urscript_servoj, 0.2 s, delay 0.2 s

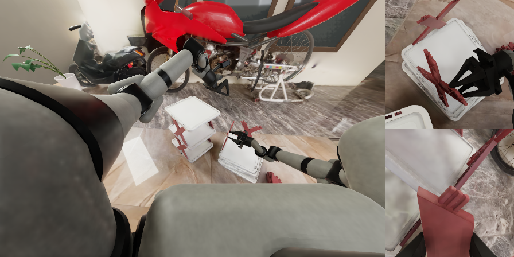R joints -19 46 -43 -68 1 -47 -8, 534 -171 215, 62 76 -19, 69 -42 59, 29. L joints -60 9 -34 -76 24 63 -57, 600 -90 468, 4 -70 -71, -90 -34 28, 89. Torso joints 35. Base. Camera 63 59 751, 70 0 -71, 0 -100 0
servoj([-0.3252, 0.7957, -0.7530, -1.1830, 0.0107, -0.8275, -0.1375]) # right
rq_move(172) # right
servoj([-1.0397, 0.1496, -0.5848, -1.3311, 0.4227, 1.1079, -0.9899]) # left
rq_move(3) # left
set_torso([0.035])
set_base([0.000, 0.000, 0.0000])

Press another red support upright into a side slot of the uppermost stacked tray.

servoj([-0.3138, 0.7740, -0.7384, -1.1549, -0.0047, -0.8436, -0.1431]) # right
rq_move(255) # right
set_base([0.000, 0.000, 0.0002])
